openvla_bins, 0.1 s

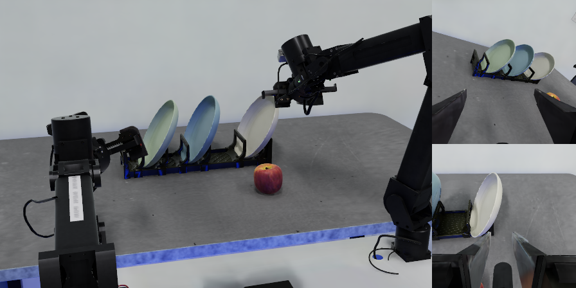R 182 -102 1323, -9 20 98, 99 -7 11, 28. L -204 12 1081, 15 -18 97, 92 -34 -21, 90. Camera 558, 0 -94 -34

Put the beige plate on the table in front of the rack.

124 125 137 126 136 121 74 128 128 128 128 128 128 255
